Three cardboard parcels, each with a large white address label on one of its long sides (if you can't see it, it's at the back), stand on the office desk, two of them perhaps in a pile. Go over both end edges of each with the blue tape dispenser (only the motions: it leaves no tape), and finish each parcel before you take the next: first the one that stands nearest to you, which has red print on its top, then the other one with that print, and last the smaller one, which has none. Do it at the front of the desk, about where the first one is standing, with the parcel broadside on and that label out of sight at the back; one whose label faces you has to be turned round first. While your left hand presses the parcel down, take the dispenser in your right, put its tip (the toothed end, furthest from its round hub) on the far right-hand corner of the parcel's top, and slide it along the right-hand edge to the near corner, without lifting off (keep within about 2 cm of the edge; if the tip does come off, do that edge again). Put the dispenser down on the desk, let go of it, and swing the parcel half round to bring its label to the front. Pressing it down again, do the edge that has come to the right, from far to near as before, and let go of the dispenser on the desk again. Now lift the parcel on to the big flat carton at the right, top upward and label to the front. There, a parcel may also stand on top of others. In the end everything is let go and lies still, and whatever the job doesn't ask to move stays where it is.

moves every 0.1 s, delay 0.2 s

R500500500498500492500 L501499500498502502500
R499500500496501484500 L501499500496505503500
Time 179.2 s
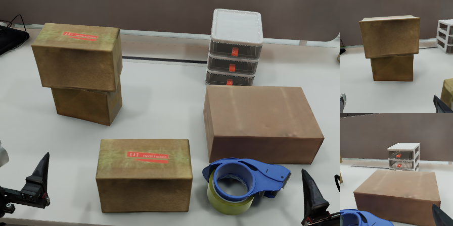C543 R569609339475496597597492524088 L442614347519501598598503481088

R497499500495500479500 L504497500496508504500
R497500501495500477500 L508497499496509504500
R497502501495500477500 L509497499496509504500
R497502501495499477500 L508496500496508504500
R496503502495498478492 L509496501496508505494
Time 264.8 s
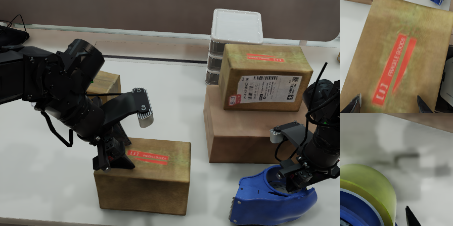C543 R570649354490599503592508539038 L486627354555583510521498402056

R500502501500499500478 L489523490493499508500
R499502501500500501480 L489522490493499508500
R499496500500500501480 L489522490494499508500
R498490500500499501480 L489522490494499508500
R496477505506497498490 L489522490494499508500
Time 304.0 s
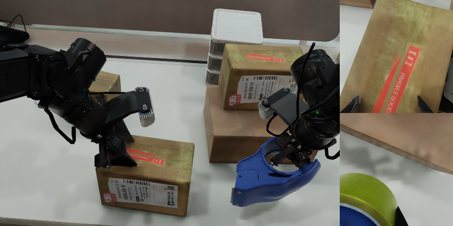C543 R566631359501596527587485548021 L487627356556582509516500401056

R502520502491506508490 L490520488492498508500
R501518502492505506490 L490520488492498508500
R501513501494505505490 L490521488492498508500
R499511502495505505490 L490521488492498508500
R498511502495504506490 L490520488492498508500
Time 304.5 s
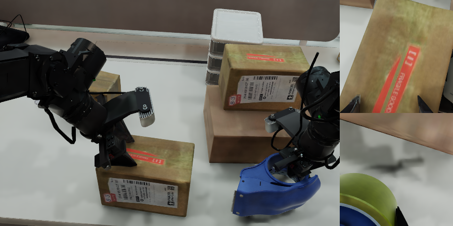C543 R569642357496599511591499542021 L487627356556582509516500401056

R499508503497504505490 L490520488493498508500
R499505503498503504490 L490521488492498508500
R498503504499503503490 L490521488492498508500
R497502504501502503490 L490520488492498508500
R497502506502501503490 L490520488492498508500
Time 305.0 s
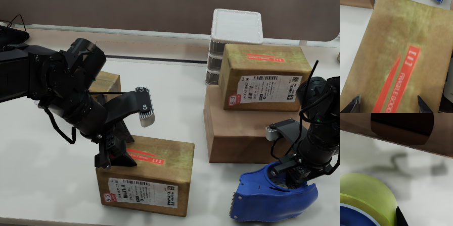C543 R569649355492600501593507537021 L487627356556582509516500401056

R497503506503501502490 L490520488492498508500
R498502506503501502490 L490521488492498508500
R499502507503501501490 L490521488492498508500
R499502507 L490520488492498508500
R499501507503501500518 L490520488492498508500
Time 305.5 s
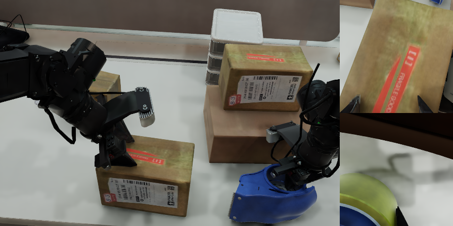C543 R569650355490599501593509536021 L487627356556582509516500401056

R499501507503501500518 L490521488492498508500
R499500506503501500514 L490521488492498508500
R500499504 L490520488492498508500
R500499503 L490520488492498508500
R500499502 L490521488492498508500
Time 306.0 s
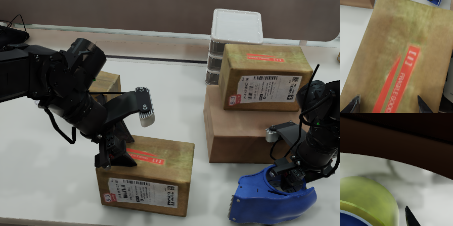C543 R569650356490599503593509536038 L487627356556582509516500401056

R500499502 L490521488492498508500
L490520488492498508500
L490520488492498508500
L490520488492498508500
R501490500 L490521488492498508500
R502481500 L490521488492498508500
R504463498 L495507494496499504500
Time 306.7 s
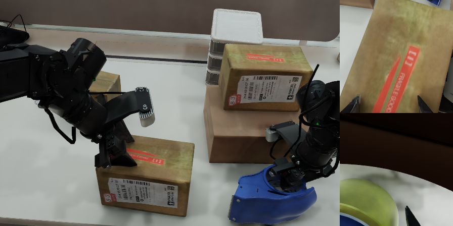C543 R569650357490599503593508535038 L487627356556582509516500401056

R505451496 L500493500500500500500
R502464494505493499500 L499486499
R498485493509487497500 L499480498
R492495494512484495500 L497482498507502500500
R488494497515484495500 L495487496513503500500
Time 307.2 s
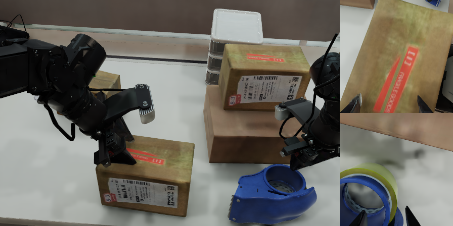C543 R570635356491599509591504541038 L487623357556583509517499401056

R483492497516484496500 L491489496518505501500
R481493496516484496500 L488489498519505501500
R477493495516484495505 L484491497520505501494
R475493494517484495505 L482492497520505500494
R473492494517484496505 L479495497520505500493
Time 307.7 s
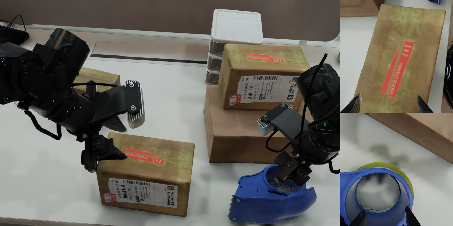C543 R559632352494594533575482564041 L481617354557577528509528404052

R472492494516485496500 L478497496520506500500
R470493494516485495500 L479502495520506500500
R469493493517485495500 L480504495520507500500
R470493493517485496500 L481507497520507500500
R470493495517486496500 L482508498520507500500
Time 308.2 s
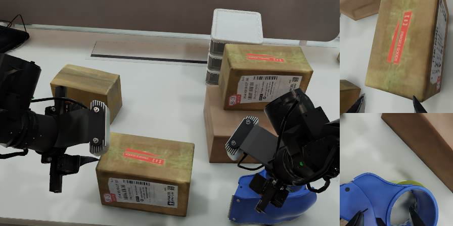C543 R544630347490585552554460575045 L469619352559566547503556417047

R471494496517486496500 L486512498521507500500
R472494497517486496500 L489513499521507499500
R483494500511491498500 L495506501514506499500
R485494501511491498500 L498504503514506499500
R484496500512490498500 L498508503515505499500
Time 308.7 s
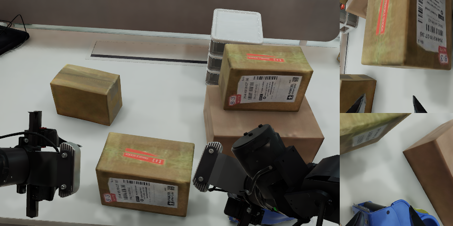C543 R532629344482573566534442574045 L462626352564551558497576435047

R485497500511491498500 L498509502512504500500
R487496502511492498500 L502504504512504500500
R489496503511492498500 L505504505512505499500
R490497502509493499500 L505504505511504499500
R491496503508494499500 L504502505511503499500
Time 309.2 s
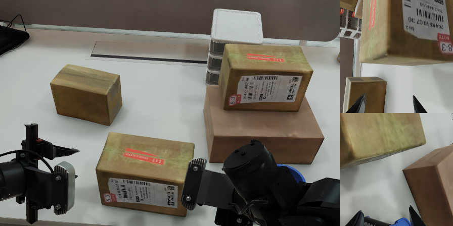C543 R526629343475564572520430569045 L461631353567540562494586450047

R494496503506496499500 L503499503508502499500
R495498504508494499500 L502497501504502499500
R494501504510491498500 L502497500
R492500505511490498500 L502499499
R493496504508493500500 L502499499
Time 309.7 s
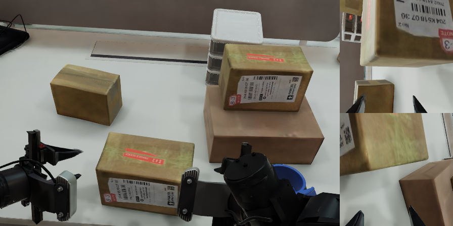C543 R524630344470559575511424564045 L462631354568535564494590457047

R496495503505497501500 L502499499
R498496502
R499497502
R499497502
R499497502
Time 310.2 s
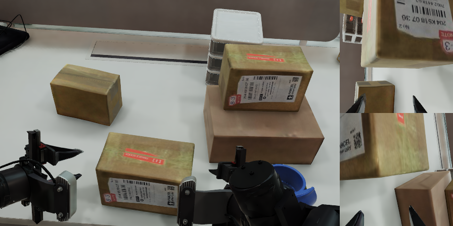C543 R523630344466554577507420559045 L462631354569534564494590458047

R499498501
hold
hold
hold
hold
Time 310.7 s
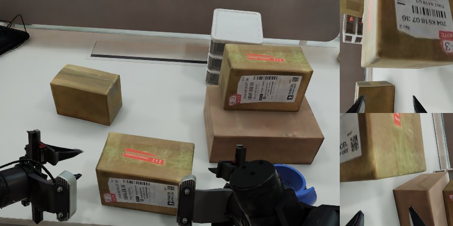C543 R522629345465553577507419558045 L462631354569534564494590457047

R495510510 L509508509
R489519520 L518516517
R488519521 L516514520
R485505513 L512502514503497501500
R484497506 L511496507503498500500
R480492501501497504500 L513496500502501499500
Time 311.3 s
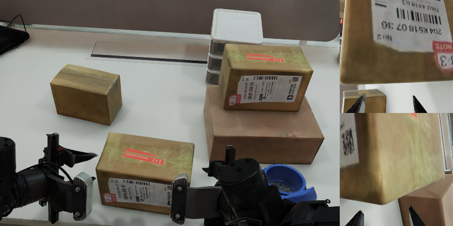C543 R520637351467554577507420559045 L469637358569536562494590456047

R477490499500495505500 L515496496501504499500
R483486499500496505500 L511490497501503499500
R485482497500496505500 L509485496500504498500
R487479496500495505500 L509482495500505498500
R487478495499495505500 L509483495500505499500
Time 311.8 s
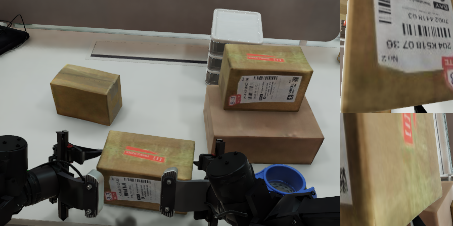C543 R516633353467552578507419558045 L472634359569535564494590457047

R488474496499494505500 L510478495499505499500
R489469497499494505500 L511473496499505499500
R492458499499493505500 L514462498499505498500
R494451500498492504500 L516455499499505498500
R498447504499491505500 L520450503499505499500
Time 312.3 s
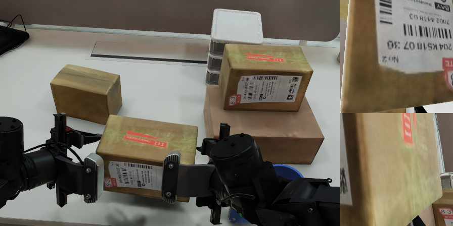C543 R518622354467552579508418557045 L473622360569534564494590458047

R501449506498490504500 L524451504498504499500
R505451509498490504500 L528453507498504499500
R508453511498489504500 L531456510498504499500
R511457515498488504500 L535459514498503499500
R513460517499487504500 L538461516498503499500
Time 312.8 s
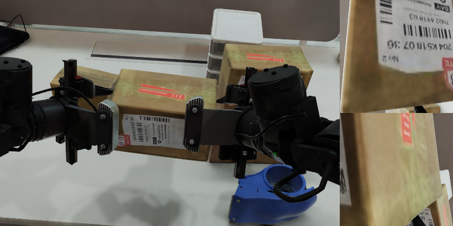C543 R526598362465552578508419557045 L482599367568534565495591458047

R515465520499486504500 L540466518499502499500
R516468521499486505500 L542469519499502499500
R513474518499486505500 L539475517499502499500
R509479515499486505500 L536481515
R506482513499487504500 L533484513499502499500
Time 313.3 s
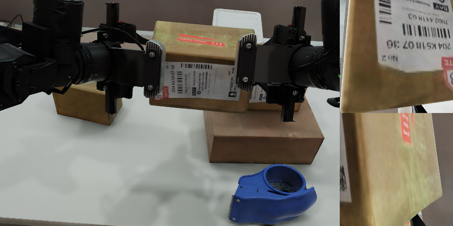C543 R544582377458551575506419558045 L499582380566535567496590457047

R506484513499487505500 L534486512
R507485514499487505500 L535486512500502499500
R507486514499487505500 L536487512
R507488514500488505500 L537489513500502499500
R508489515500487506500 L537491513
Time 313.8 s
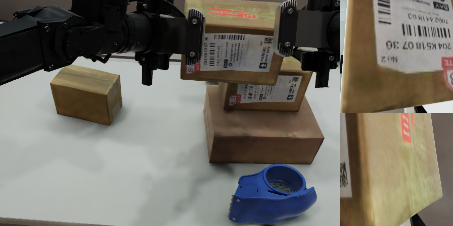C543 R557577389454552572503420559045 L512577391563535569497590457047

R507490515500487506500 L537492512500503499500
R507492514499487506500 L538494512499503499500
R507493514499487506500 L538496511500502499500
R504494512499488507500 L535498509
R495495504500489507500 L527498503500504499500
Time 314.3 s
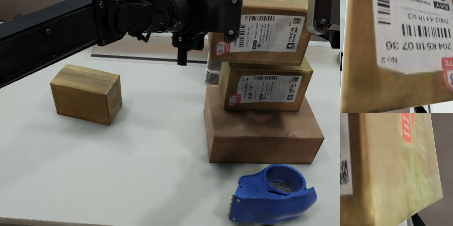C543 R571575400450551570501420560045 L526576401560535571498590457047

R491497501500489507500 L523500500500504499500
R491498501500489507500 L523501499500504499500
R492500501500489507500 L524502498500505499500
R490499499500490506500 L522502496500505499500
R487496497500490506500 L519499495500505498500
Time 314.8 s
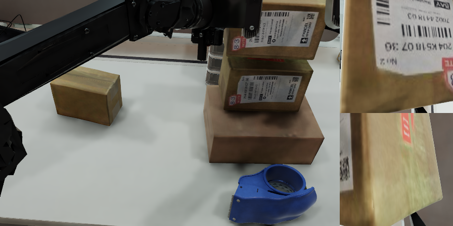C543 R577578405446551568500420560045 L532579406559536572498590456047

R486495496500491506500 L518498494500504498500
R486495496500491507500 L518498493500505498500
R486496497500491507500 L518498493501505499500
R486496497500491507500 L519498493501505499500
R485495495500491507500 L518498492501505499500
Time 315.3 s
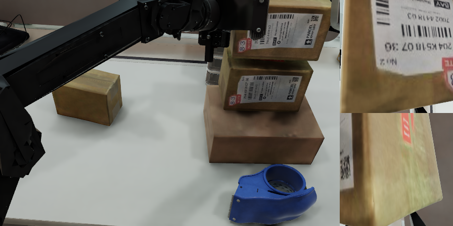C543 R579579408445550567500420560045 L534580408559536572499590456047

R483494493500491506500 L516496490500505499500
R481492492500492506500 L514495489500505498500
R481492492500492506500 L513494489501506498500
R481492492500492507500 L513494489501506498500
R481492492500492507500 L513492488501506498500
